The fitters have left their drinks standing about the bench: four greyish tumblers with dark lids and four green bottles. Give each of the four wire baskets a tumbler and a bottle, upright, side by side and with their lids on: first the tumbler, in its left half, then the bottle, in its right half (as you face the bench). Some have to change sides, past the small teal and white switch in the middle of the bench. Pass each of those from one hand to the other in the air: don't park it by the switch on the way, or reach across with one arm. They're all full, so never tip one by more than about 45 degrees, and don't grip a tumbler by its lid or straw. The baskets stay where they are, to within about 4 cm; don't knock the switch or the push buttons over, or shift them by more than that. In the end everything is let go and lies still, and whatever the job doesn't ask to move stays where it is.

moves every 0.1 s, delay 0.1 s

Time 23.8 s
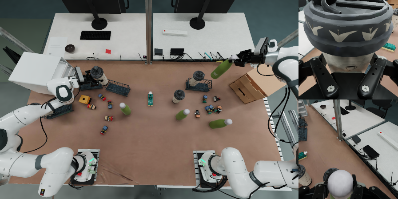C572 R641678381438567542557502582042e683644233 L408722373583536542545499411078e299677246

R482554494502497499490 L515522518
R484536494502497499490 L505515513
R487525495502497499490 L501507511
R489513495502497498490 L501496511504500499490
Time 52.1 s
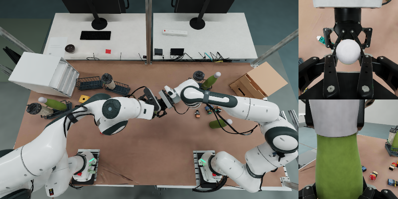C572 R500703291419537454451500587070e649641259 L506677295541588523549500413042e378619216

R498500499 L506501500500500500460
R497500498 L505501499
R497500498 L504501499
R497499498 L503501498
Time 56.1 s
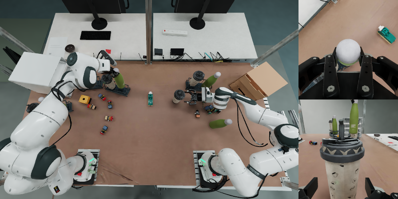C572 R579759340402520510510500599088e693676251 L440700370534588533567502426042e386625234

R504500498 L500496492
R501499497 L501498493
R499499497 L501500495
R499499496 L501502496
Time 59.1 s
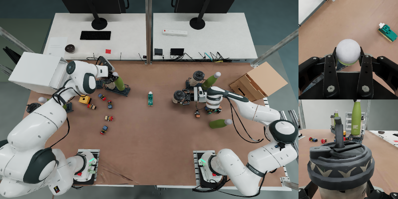C572 R564759340403525508508499600083e687676258 L438709365537586534566501425042e384623232

R497500507500503504460 L500542508
R497495506500502503460 L500529510
R497490504501501502460 L500518510
R498477503 L500510510
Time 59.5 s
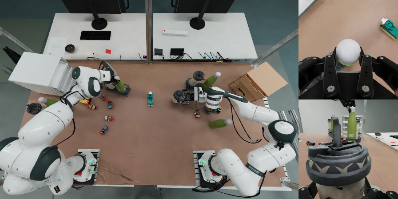C572 R563759341403521510511501599080e688679257 L438720364537586534566501425042e386625234

R498465502 L500507509
R498445500502498500490 L499505508500498498526
R499431496501497499490 L499505507500498498526
R497422488499494497490 L497499505500498498526
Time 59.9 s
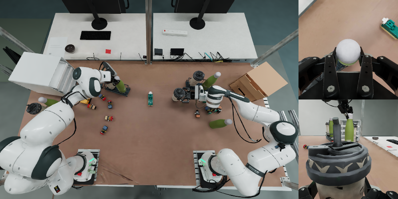C572 R563751345402518513513499599080e689678256 L438721365537586534566501425044e387625234

R494420478498491495490 L495493502500499498521
R486424466497487494490 L490479495499499499507
R479430459497485492490 L484466489
R470439452496483492490 L479458478492499505500
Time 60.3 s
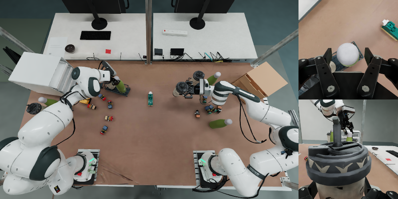C572 R561725346401513510509497600080e689669251 L437717366537586536566503425068e385624233

R464445449496482492490 L477456467486498509500
R457455443496481492490 L477459450480497514500
R452463440497480492490 L477462441478496519500
R448479435497478492490 L478467431477495521500
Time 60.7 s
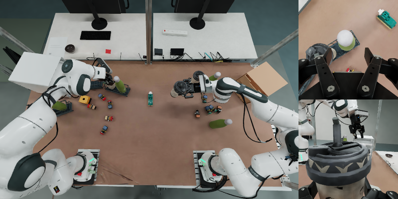C572 R551705335401514495495496600080e684657249 L430704355527593525565502424068e375620227

R444492432497477492490 L479470426478494522500
R442504429497476492490 L483473420480493522520
R442509428497475492490 L486474415481492521520
R445510427498475492490 L494478410483492518519
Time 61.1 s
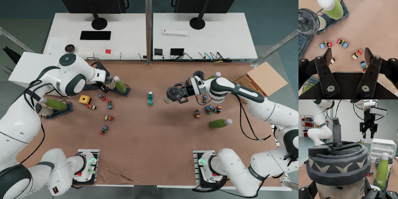C572 R535699319404515476476496597080e678653252 L424694331506600504566499425074e367619221

R449511427498475491490 L499481408485491516506
R453510428499476491490 L510488408490490512500
R456509429500476491490 L519495407494490509500
R459509430500477491490 L532501410500490503500e470501468
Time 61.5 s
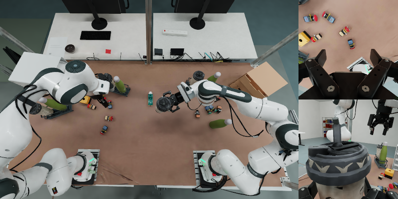C572 R519699300411514457456496590080e669653259 L426687304492599490571499430087e361618215

R462509431500477491490 L540504414504490498500e467503465
R468509436500480491490 L551505424511489492500
R473509441501481491490 L559506434515489487500
R481509452501485492490 L558509447517489484500
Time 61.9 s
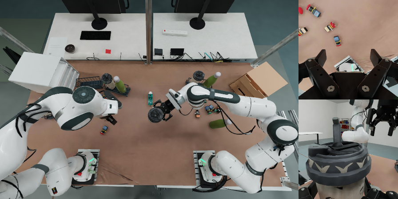C572 R506699282420515442441496580080e660653265 L441686280495600497576502435087e352619206

R487508460501487492490 L555512457517490484500
R493508469501490492490 L544514470515492487500
R496508474501491492490 L534515481514493490500
R500507480502493492490 L522513490510494493500
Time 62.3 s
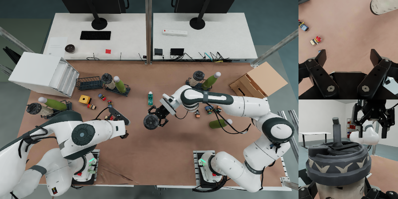C572 R500699272425515436434496575080e655654268 L459687266512598516580500440087e345621198

R501507484502493492490 L514511495507495495500
R503508486502494492490 L505508499503495498500
R503507487502494492490 L499506501501496500500
R503507487501494492490 L497504502500496501500
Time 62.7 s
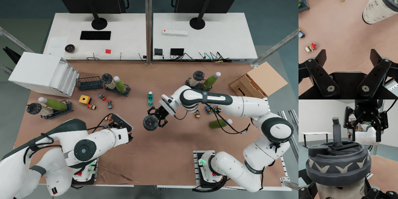C572 R500699271426515435434496575080e654654268 L465690264518595524581500441087e344621196

R503507487501494492490 L497503502500496501500
R501507489502495492490 L497504502500496501500
R500507493502497494490 L497504502500496501500
R499506496502498495490 L498504501500497501500
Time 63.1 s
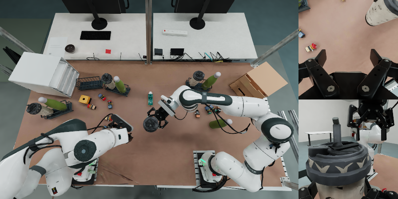C572 R501700268429517432431499572080e653652267 L465690264517595525582500442087e344621196

R500504499502499497490 L498503501
R501502501 L499502501
R501500502
R501499502
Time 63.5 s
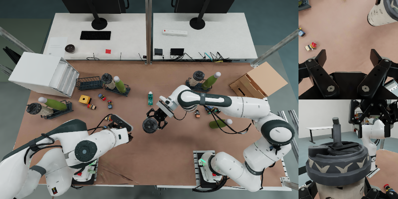C572 R500702267431523431429500571080e650649266 L464691264517595525583500444087e344621196

R501498501
R501498500
R501497499
R500496499
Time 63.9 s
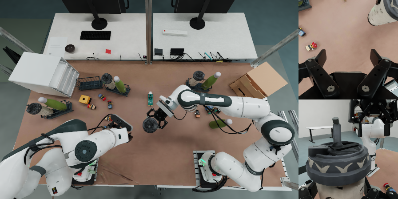C572 R500702268431523431430500571080e650648266 L464691264516595525583500444087e344621196

R500496499
R500497499
R500497499 L500497500498500501500
R500497499 L500494500497500502500
R500497499 L502483499493500504500
R500497499 L504473498490500505500
R500497499 L515465487489499504500
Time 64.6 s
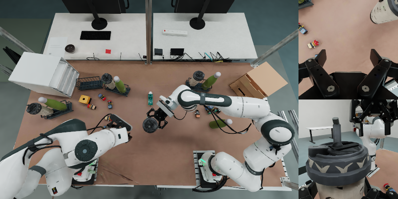C572 R500702268431522431430500571080e651649266 L462689264513596524584502445087e345621196

R500498499 L527464475490499503500
L540485467498499498500
L550506461505498494500
L553528466514498489500
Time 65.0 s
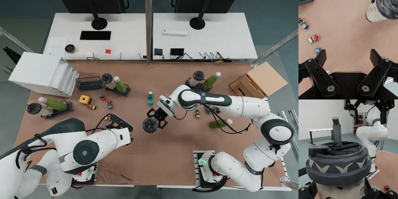C572 R500701268431520431430500571080e651650266 L466680258511597521585502448087e348620197

R500502500 L550541477522498485500
R500502500 L543545490526498483500
R501502500 L535544498528498483500
R501502500 L527538506527498484500
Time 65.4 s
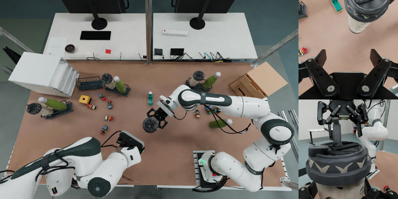C572 R500701268431520431430500571080e651650266 L482691251523587544587502451087e351620193

R501502500 L524532509525499484500
R500502500 L522527510521500486500
R500502499 L520524510519500487500
R500502499 L519522510517500489500e536505475
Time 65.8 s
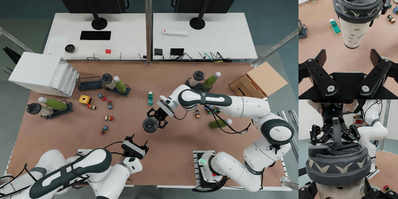C572 R501701268431520431430500571080e651650266 L489700254535565568588502453087e357621185

L519520509516500489500e538505478
L517519508516500490500
L516518507515500490500
L514516505513500491500
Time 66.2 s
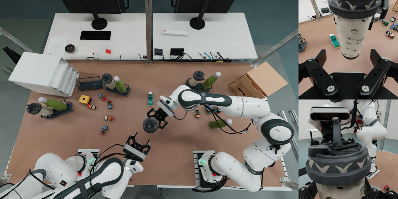C572 R501701268431521431429500571080e651650266 L493707257540545579589502454087e367623178

L513513504512500491500
L512510502509500493500
L511509500506500494500
L509507500503500496500
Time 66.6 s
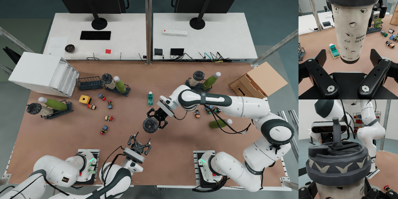C572 R501701268431521431429500571080e651650266 L495711258543529585589502454087e375624175

L508506500501500497500
L507504501
L507503501
L506502501
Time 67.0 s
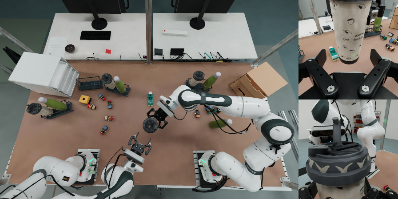C572 R501701268431521431430500571080e651650266 L495713258544524586589502454087e377624177

L506501501
L506501500
L506501500
L505502500
L503502501
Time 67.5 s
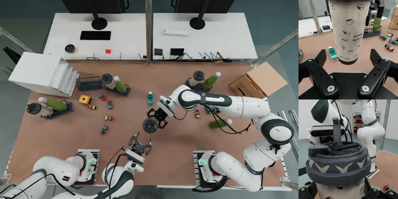C572 R501701268430521431430500571080e651650266 L496713258544525586589501454087e378623178

L501502501
hold
hold
hold
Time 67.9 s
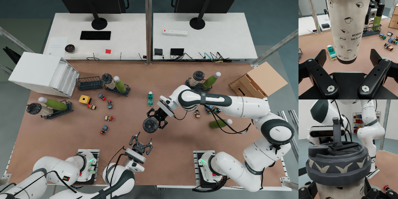C572 R501701268430521431430500571080e651650266 L497714258544526586589500454087e378623180

L499498500
L499498500
L499498500
L499498500
L499498500
L499498500
L504498510
L509498519
L517499535
L523503547
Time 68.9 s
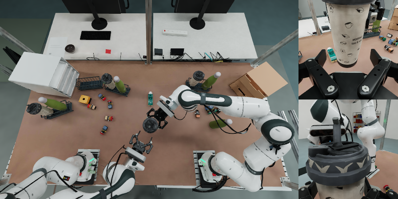C572 R501701268431521431430500571080e651650266 L498712261545524586588501453087e380622182

L525508546496499500500
L525512540494499500500
L520512524493500500500
L513510511494499500500
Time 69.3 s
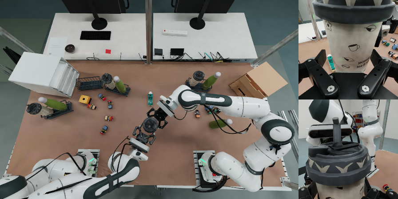C572 R500701268430521432430499571080e651650266 L503711275545522587589501454087e385620195

R500499498 L508507502497500501500
R500499498 L505503497
L504502495500501502460
L503501495500501502460
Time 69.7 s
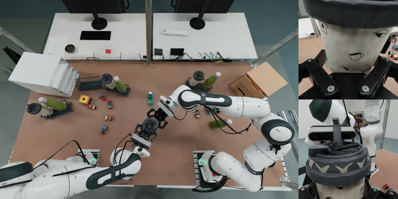C572 R501702268430522432430500571080e651650266 L505713277544525586589498455087e386620204

L502501497500500502460
L500501500500500502460
L500501500500500502460
L500501500500500502460
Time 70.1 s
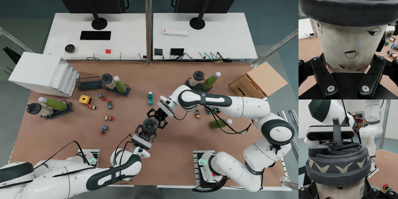C572 R500702268430522432430499571080e651650266 L506713276545525586589499454077e387620204

hold
hold
hold
hold
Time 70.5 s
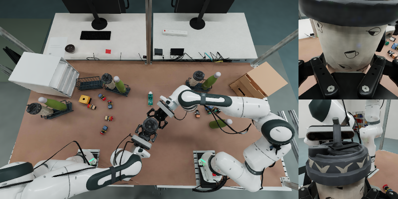C572 R501702268430522432430499571080e651650266 L506713276545525586589500454077e387620204

R500498500498500500514
R500498500498500500508 L500501499
R505498505498500500509 L498501497
R510498512 L496501496
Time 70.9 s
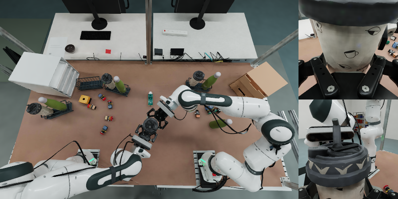C572 R501701267431521431429499571086e652650266 L506713276545526586588502453076e387620204

R524499528 L489497491500499497490
R538499541 L483494487501498496490
R561501547 L472483491502496496490
R578502549502503500500 L462474495504495496490
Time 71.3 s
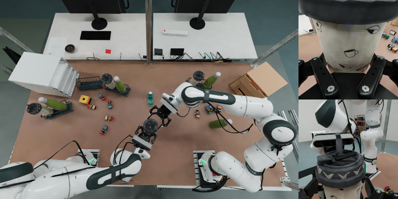C572 R507697272431518430428501570088e655649264 L505717273544532584588502453076e386620202

R590508541503503499500 L442460520507489495490
R594512530503504498500 L426448543509484493490
R593513519504505498500 L412448559509480493490
R591515510504505498500 L404453566508477493490e472513443
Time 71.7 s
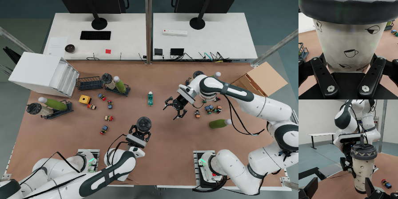C572 R534694286429515431431501572088e669649256 L491715279536534587592504460076e382621189

R590517505505506497500 L401462565507477493490e478510459
R591518503505506497500 L402470562506477494490
R592518502506507497500 L403478560505477494490
R592517501506508498500 L404481560505477494490
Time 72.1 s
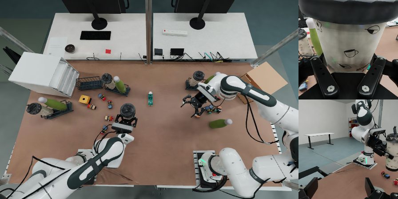C572 R563694289425516435435502576088e682648241 L464710301515531594598505482076e378622182

R593517499506508498500 L403483561506477495490
R593517497505508498500 L404484562507478496490
R593516496505509497500 L405488561507479496490
R593515496505509497500 L408494561507479495490
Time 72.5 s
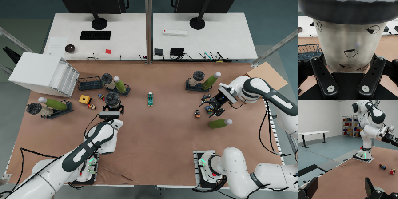C572 R594694290420518442442502581088e690647223 L435710320493530595600506506076e379621186

R595514496506509497500 L410501561506479494490e497490550
R597514496506510497500 L413506563506479494490e492490562
R597521495506510497500 L416509565505480494490
R597529494506511497500 L418511567505480493490
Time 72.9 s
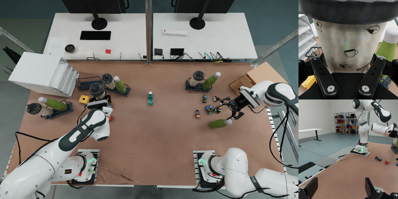C572 R623695287415522451451502587088e693647208 L406713336471528592596507528076e380619198

R592543492505511496500 L418512568506481493490
R587554492505511496500 L418512568506481494490
R573571492505511496500 L418513567507481495490
R560583494505511496500 L419513566507482495490
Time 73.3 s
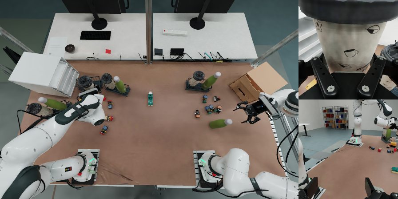C572 R652705283411528463463503593088e694650199 L379720354453529583588507547076e375619220

R536597498505511496500 L421514565508483496490
R517606504506511496500 L422515564508484497490
R502605506506508497500 L430513559508486498490
R493601505505505497500 L437512555508488498490
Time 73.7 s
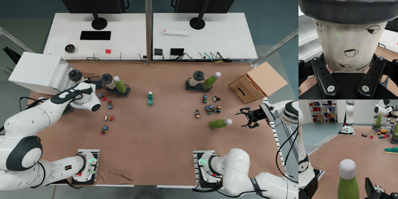C572 R666729281409533475475503597088e698656196 L354729370438530573577506563076e366625241

R490587505505502498500 L450507546508492499490
R491574505505501498500 L460503540508495500490
R493556505505500498500 L476498529508498501490
R496544504505499498500 L487494522508500501490e501509512
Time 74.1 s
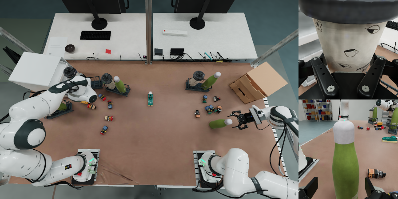C572 R665751281408534479479503598088e703664197 L337738381432531566571505571076e360634255

R498532503505499497500 L496487515508501501490
R499525503504499497500 L501481512508501501490
R500521503504499497500 L504476510509501500490
R500520503504499498500 L504475510509501500490
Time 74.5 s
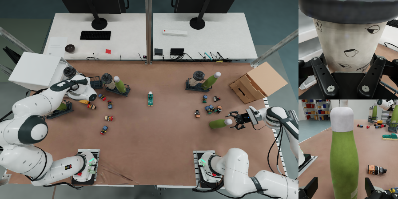C572 R664756281408534480479503598088e704667198 L334742383431531565570506571076e359637259

R500520503504499498500 L502476509509501500490
R500520503504499498500 L501476508508501500490
R498516503504499499500 L501479506508500500490
R497511502 L501483502506500500490
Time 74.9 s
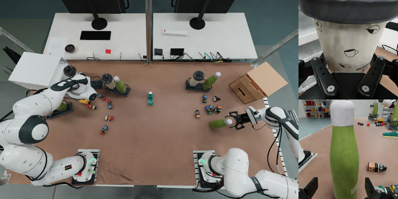C572 R665759281409537479479502598088e704667198 L335740386431529567571504571076e359637259

R498505502 L501488499504500499490
L500493497
L499497495
R502498499 L499501495
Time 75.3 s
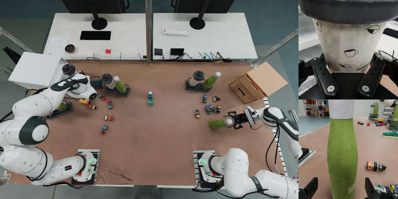C572 R663761282409536480478499598088e705670198 L335735387431526568571500571076e360636258

R502498499 L500504495
R502498499 L500504496
R502498498 L500502498
R501498498
